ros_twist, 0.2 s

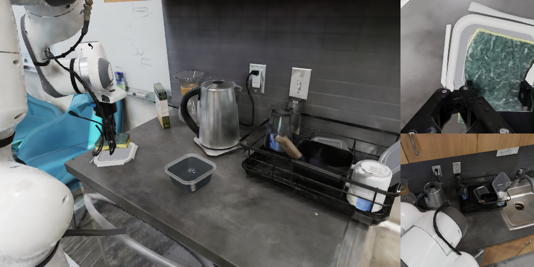R 431 344 58, 1 1 -100, 67 74 1, 54. Camera -56 -410 506, 71 53 -46, 57 -82 -5

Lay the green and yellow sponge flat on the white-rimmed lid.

twist: {linear: {x: 0.001, y: 0.002, z: -0.050}, angular: {x: -0.01, y: 0.00, z: 0.00}}
gripper: {position: 0.015}
